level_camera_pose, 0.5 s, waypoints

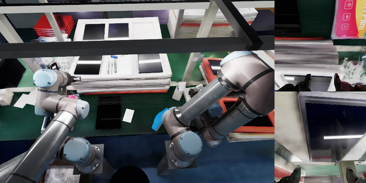R 446 928 638, 3 55 84, -100 0 4, 87. L -373 717 565, -3 79 61, -100 0 -5, 50. Camera 972, 0 83 56, 100 -1 0
R612732409503555584400500504087 L407679391497579561400500495050

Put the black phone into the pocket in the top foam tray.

R609739405506566575400500508087
